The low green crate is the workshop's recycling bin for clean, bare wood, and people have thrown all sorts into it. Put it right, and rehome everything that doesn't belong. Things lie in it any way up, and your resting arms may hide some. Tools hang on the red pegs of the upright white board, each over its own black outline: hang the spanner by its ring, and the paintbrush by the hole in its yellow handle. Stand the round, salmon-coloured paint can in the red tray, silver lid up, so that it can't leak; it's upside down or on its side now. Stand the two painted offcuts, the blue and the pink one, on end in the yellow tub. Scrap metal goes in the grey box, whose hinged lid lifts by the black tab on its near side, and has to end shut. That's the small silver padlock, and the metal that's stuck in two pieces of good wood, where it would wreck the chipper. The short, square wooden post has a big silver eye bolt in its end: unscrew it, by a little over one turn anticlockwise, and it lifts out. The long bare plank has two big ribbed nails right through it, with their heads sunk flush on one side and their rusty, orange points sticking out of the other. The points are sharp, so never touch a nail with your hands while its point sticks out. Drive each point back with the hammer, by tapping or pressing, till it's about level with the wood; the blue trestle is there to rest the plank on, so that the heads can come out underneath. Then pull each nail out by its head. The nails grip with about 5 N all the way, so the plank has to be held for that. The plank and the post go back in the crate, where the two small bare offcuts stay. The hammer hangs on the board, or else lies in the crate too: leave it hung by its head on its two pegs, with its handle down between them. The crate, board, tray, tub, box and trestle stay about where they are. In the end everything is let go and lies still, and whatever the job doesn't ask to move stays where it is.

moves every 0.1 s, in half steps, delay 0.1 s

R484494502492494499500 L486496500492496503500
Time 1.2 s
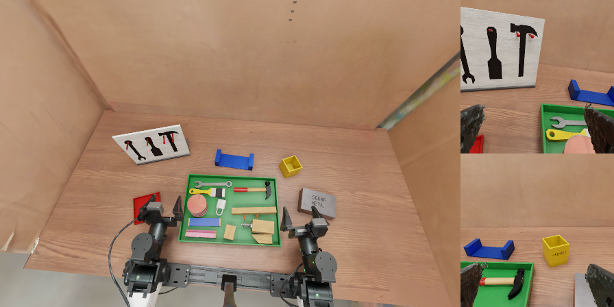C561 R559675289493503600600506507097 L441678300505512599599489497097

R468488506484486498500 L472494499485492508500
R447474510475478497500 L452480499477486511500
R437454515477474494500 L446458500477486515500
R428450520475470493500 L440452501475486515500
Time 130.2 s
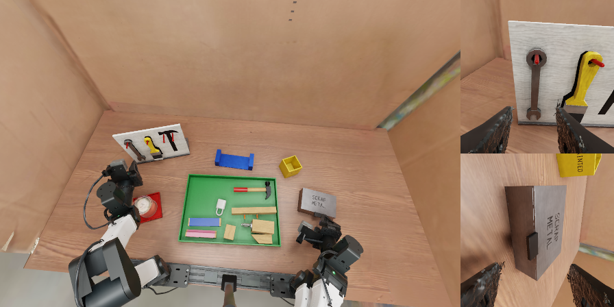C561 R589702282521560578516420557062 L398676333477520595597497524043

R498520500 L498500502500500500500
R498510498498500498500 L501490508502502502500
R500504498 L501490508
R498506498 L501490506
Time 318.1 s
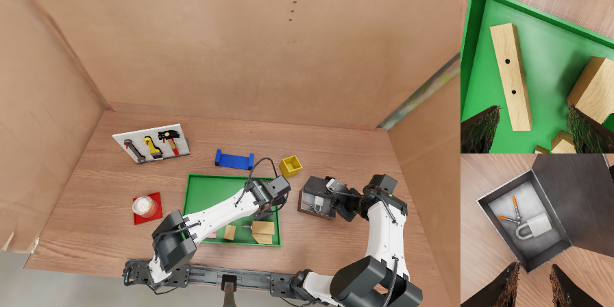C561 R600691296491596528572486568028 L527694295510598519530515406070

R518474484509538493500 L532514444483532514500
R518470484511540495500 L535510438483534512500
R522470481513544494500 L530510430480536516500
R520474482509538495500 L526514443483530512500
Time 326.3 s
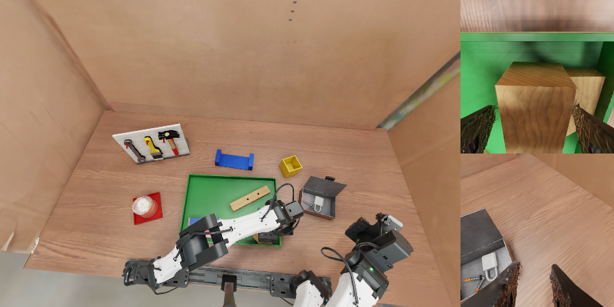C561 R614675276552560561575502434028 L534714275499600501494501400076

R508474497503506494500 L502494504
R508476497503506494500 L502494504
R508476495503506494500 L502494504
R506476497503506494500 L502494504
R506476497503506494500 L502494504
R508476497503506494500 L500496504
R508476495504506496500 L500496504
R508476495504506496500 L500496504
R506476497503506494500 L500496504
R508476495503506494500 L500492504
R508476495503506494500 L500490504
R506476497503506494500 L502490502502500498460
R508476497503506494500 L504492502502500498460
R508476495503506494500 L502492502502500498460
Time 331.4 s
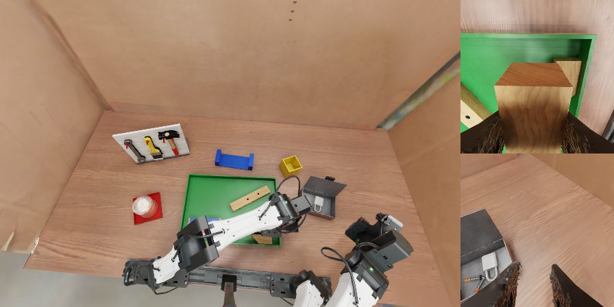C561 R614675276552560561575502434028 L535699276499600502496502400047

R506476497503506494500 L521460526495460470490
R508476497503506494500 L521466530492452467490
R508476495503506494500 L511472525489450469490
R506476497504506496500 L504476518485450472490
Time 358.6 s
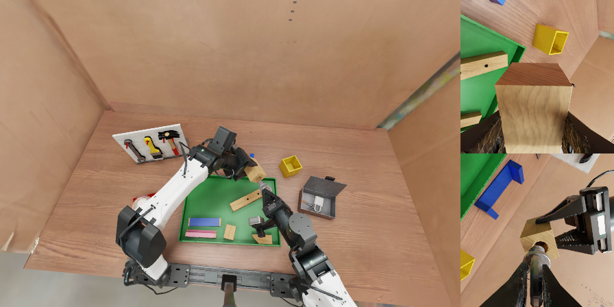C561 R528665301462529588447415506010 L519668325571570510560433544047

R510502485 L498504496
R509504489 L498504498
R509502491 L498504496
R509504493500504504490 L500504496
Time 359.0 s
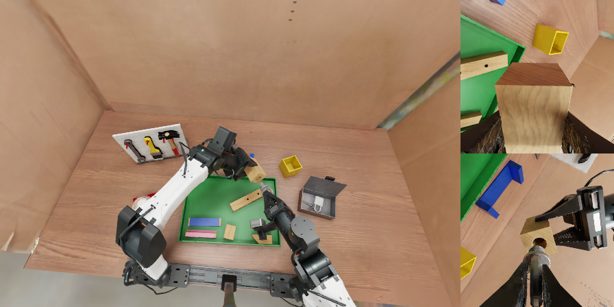C561 R529664299462529588447415506010 L519668325571570510560433544047

R508498495500504504490 L500504496
R506494499502504504490 L500504496
R506492501502504504490 L498504496
R506492501 L498504496
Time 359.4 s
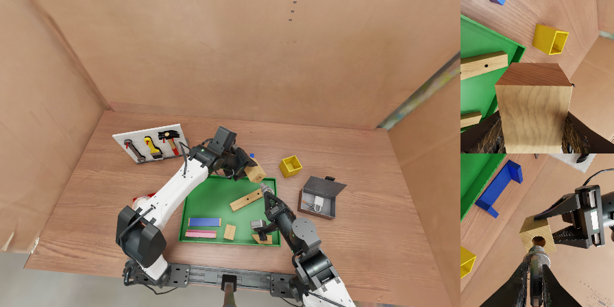C561 R530663298462528588448415505010 L519667325571570510560433544047

R506492501 L498504496
R504492502 L500504496
R504492500 L500504496
R504492502 L500504496
R506492501 L498504496
R506492501 L498504498
R506492501 L498504496
R504492502 L500504496
R504492502 L500504496
R506492501 L500504496
R506492501 L498504498
R504492502 L498504498
R504492500 L498504498
R506492501 L500504496
R506492501 L500504496
R506492501 L500504496
R504492502 L498504498
R504492500 L498504498
R504492500 L498504498
R506492501 L500504498
R506492501 L500504498
R506492501 L500504498
R504492502 L498504498
R504492502 L498504498
R519482494500510504490 L500504498
R537474488501518506490 L500504496
R549482490492526505490 L500504498
R556490500486532504490 L498504498
R565504507480538500490 L498504498
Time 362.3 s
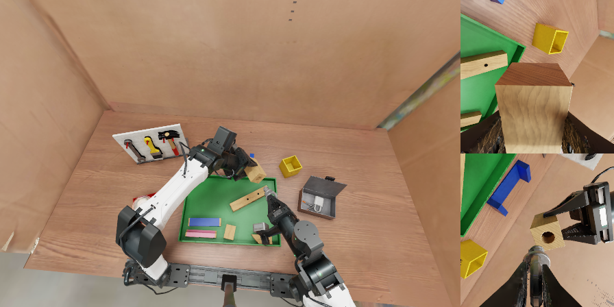C561 R533665295468535588447416514010 L519667325571570510560433544047

R569512508478542498490 L500504498
R570516510475544497490 L500504498
R572516510475546495490 L500504498
R574512512475546493490 L498504498
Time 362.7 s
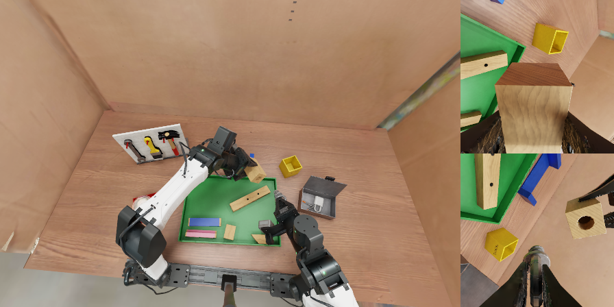C561 R543671295485551585448423538010 L519667325571570510560433544047

R576508512477546492490 L498506498
R574506512479546490490 L498504498
R572506512479546488490 L500504496
R574504514478546486490 L500504498
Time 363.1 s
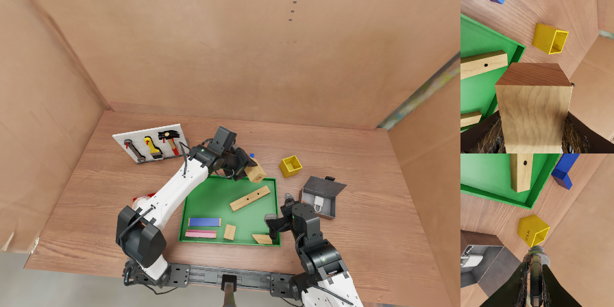C561 R553676295506567574453436562010 L519667325571570510560433544047

R574504516478546486490 L498504498
R576504516478544484490 L498504498
R574502518480544482490 L500504498
R575506520480544480490 L500504498
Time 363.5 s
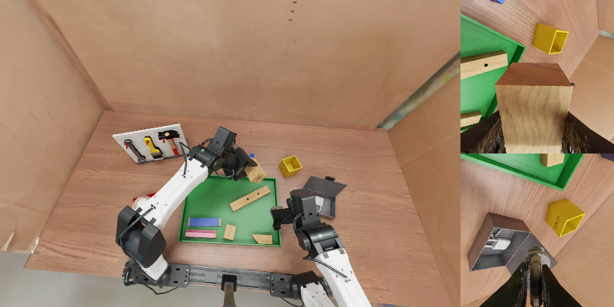C561 R563681296526578556463454581010 L519667325571570510560433544047

R577508520478542480490 L498504498
R579512519477542478490 L498504498
R579512519477540476490 L498504498
R579516519475540477490 L500504498
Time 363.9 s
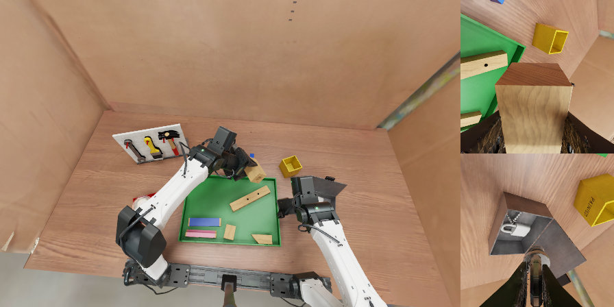C561 R574685299543583535477473593010 L519667325571570510560433544047

R583518519475540475490 L500504496
R581524519475536475490 L500504498
R578530515477532474490 L498504498
R562542513484524480490 L498504498
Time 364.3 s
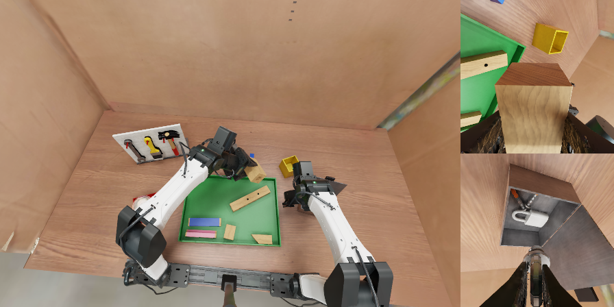C561 R584691301555583510493492599010 L519667325571570510560433544047

R545546509492518483490 L500504498
R529534507497512488490 L500504496
R520534502499508490490 L500504498
R516536496499506492490 L498504498
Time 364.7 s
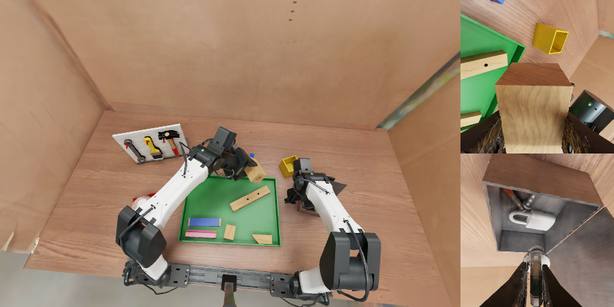C561 R589698304560580502500498600010 L519667325571570510560433544047

R515540490497504492490 L498504498
R512538485495504492490 L498504498
R514532484493504493490 L500504498
R512528485493504493490 L500504498
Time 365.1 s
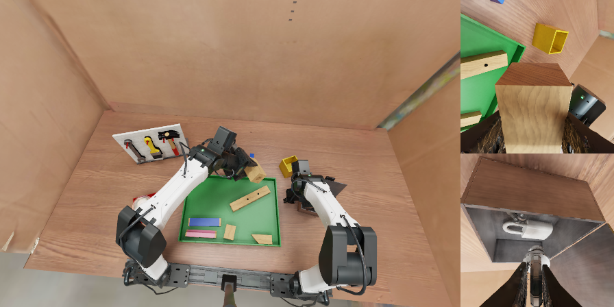C561 R590703304560580502501496600010 L519667325571570510560433544047

R512526485493504493490 L500504498
R512526483493504495490 L498504498
R510520481493502495490 L498504498
R506518479492500497490 L500504498
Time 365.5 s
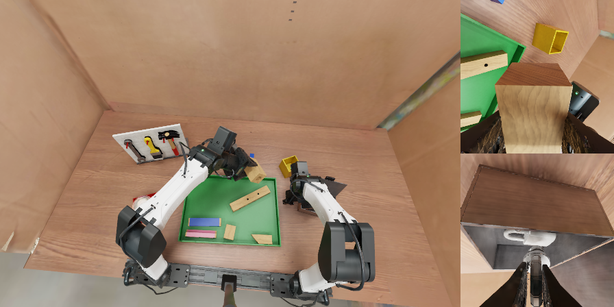C561 R590706304560580501501498600010 L519668324571570509560433544047

R506514483492500497490 L500504498
R507510487494500497490
R507510487494502497490
R507510487494502497490
R507510489494502497490
R507510489494500497490
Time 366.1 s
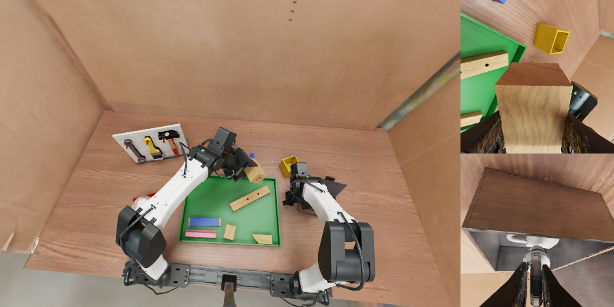C561 R590707303560580500501499600010 L519668324571570509560433544047

R507510489494500497490
R507508489494500497490
R507508489494502497491
R507508489494502497490
R507508489
R507508491
R507508491
R507508491
R507508491
R507508491
R507506491
R507502493
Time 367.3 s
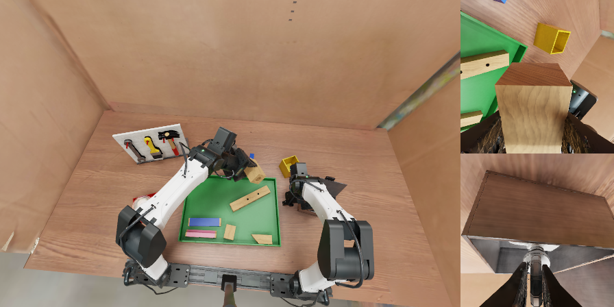C561 R590708303560580499501500600010 L519668324571570509560434545047

R505500493
R505500493
R505500493
R505500493
R506500495
R506500495
R505500493
R506500495500500498516
R506500495500500498516
R505500491498500498512
R503500492
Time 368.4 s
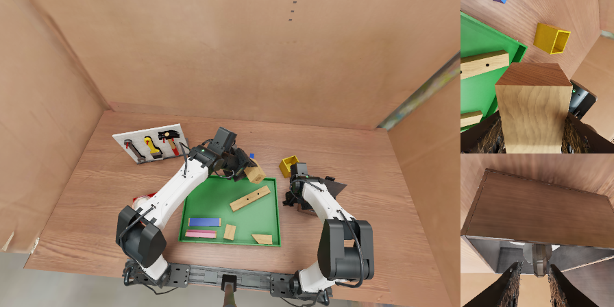C561 R590708303560580499501500600024 L519668324571570509560434545047

R503500492
R503500494
R499484492498498496500 L482520502497496512490
R493466493496498496500 L464542504497492525490
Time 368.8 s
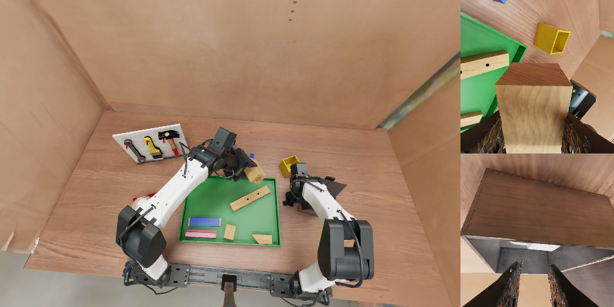C561 R590708302560580499501501600024 L519668324571570509560434545047

R490448497 L446562502496490537490
R487430513508498497500 L434574507499490544490
R487434524516498496500 L443566508500494540490
R484430522516498498500 L437566509501496542490
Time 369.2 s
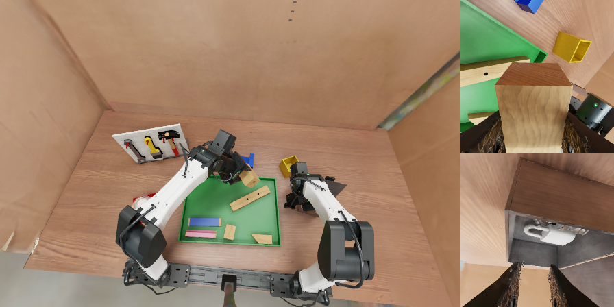C561 R590704299561579492502508600024 L513675322560580508567445550047

R486426518514498498500 L428572504499496548490
R486434518514498498500 L434564505499498542490
R486440522518498498500 L428564504499500544490
R486448520516498498500 L419564497498502551490
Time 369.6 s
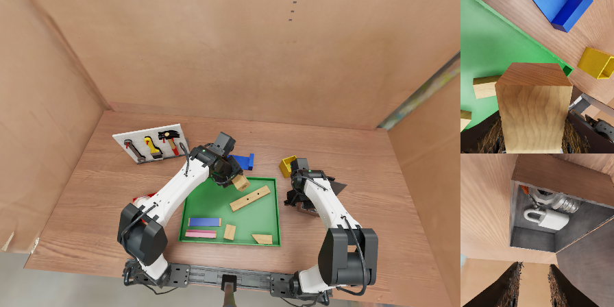C561 R588696300561579493501507600024 L505682321544590507575459552047

R488454517514498498500 L431556498497502543490
R492462515514498498500 L425554496497504547490
R493468513514498498500 L415554491496506551490
R493470511512498499500 L427544494497506543490
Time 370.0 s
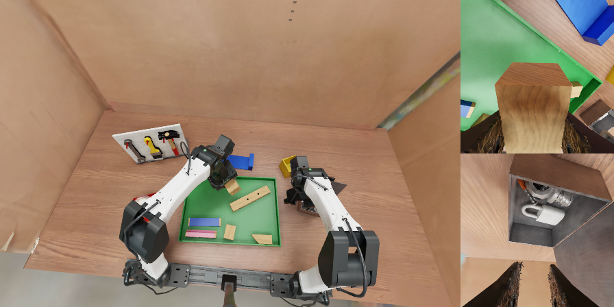C561 R588694301561579494501506600024 L497688319527596504582475552047

R493470511512498499500 L427544496497508543490
R493472513512498499500 L423544492495508545490
R493472513512498499500 L435556497496508539490
R493472511512498499500 L453564509501506530490
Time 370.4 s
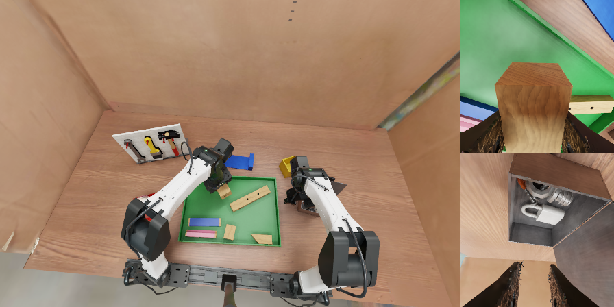C561 R588694301561579494502506600024 L488693317510599501586491550047

R493472511512498499500 L467570510500506522490
R493472513512498499500 L475570507500504516490
R493472511512498499500 L476554503498504514490
R493472511512498499500 L476548501497502512490
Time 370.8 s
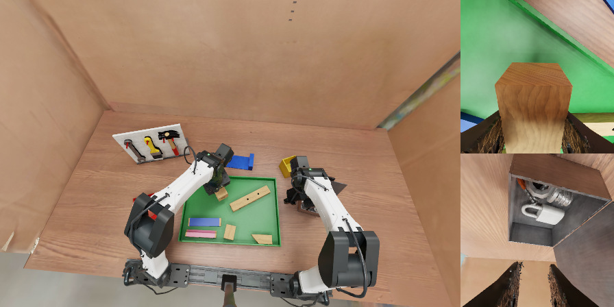C561 R588694301561579494502506600024 L486702317505600501587495548047

R493472511512498499500 L478542504499502512490
R493472513512498499500 L478544502499502512490
R493472511512498499500 L478540502497502512490
R495476511510498499500 L476536501497502512490
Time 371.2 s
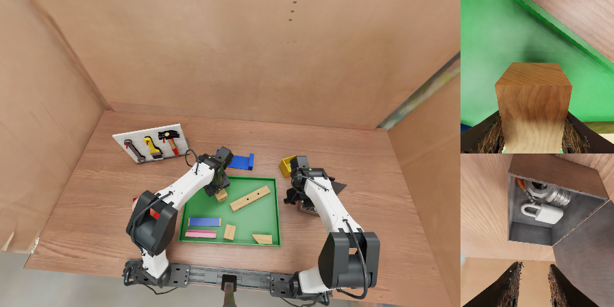C561 R587693301561579496501505600024 L486707317505600501588495548047

R495480509508498499500 L476534501497502512490
R495482509508498499500 L476532499497502512490
R495482509508498499500 L478530498497502512490
R497484508506500499500 L481524496497502512490
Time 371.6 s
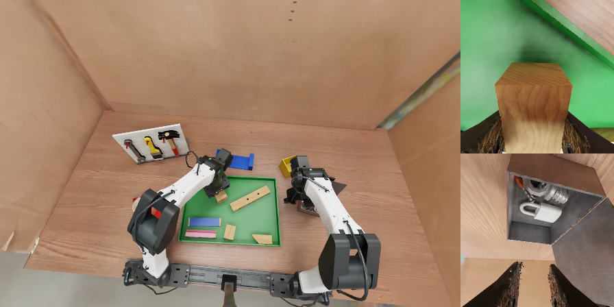C561 R587693301561579496501504600024 L486710317504600500588496548047

R497486506506500499500 L485518496497504510490
R495486507506500499500 L486516498497504510490
R497488506506500499500 L486514498497504510490
R497488506506500499500 L486514500497502510490
